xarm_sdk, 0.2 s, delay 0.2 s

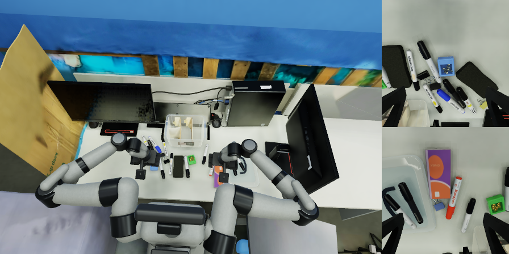R 311 -192 181, 0 1 -100, 4 100 1, 89. L 303 171 184, 1 -1 -100, 2 100 -1, 89. Camera -107 -45 1202, 53 1 -85, 5 -100 2
right.set_servo_cartesian([310.9, -191.6, 180.9, 179.6, 0.2, 177.9])
right.set_gripper_position(843)
left.set_servo_cartesian([303.2, 171.4, 184.4, -179.3, 0.5, 178.6])
left.set_gripper_position(840)

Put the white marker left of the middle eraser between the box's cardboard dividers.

left.set_servo_cartesian([311.4, 148.6, 160.8, -179.8, 4.4, 178.6])
left.set_gripper_position(321)
